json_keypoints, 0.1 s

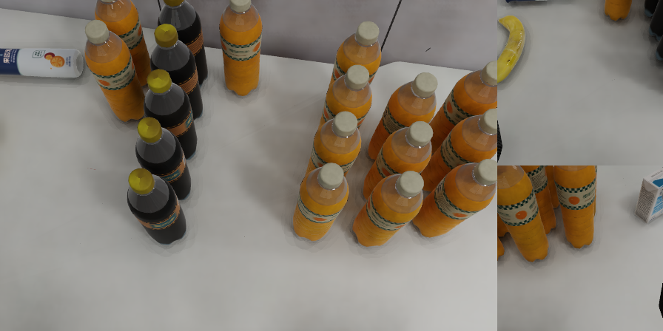R 116 -300 272, 84 9 -53, 7 -100 -6, 100. L 102 316 251, 80 4 -60, 5 -100 1, 100. Camera 80 -32 865, 35 6 -93, 15 -99 0
{"right": {"points": [15.2, -310.6, 335.7, 112.2, -240.2, 275.5, 120.1, -359.5, 268.0]}, "left": {"points": [6.5, 311.9, 323.3, 105.4, 256.6, 251.5, 99.0, 376.3, 250.5]}}

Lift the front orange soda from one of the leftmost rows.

{"right": {"points": [19.6, -309.1, 333.7, 116.6, -246.1, 273.1, 124.5, -348.7, 266.7]}}
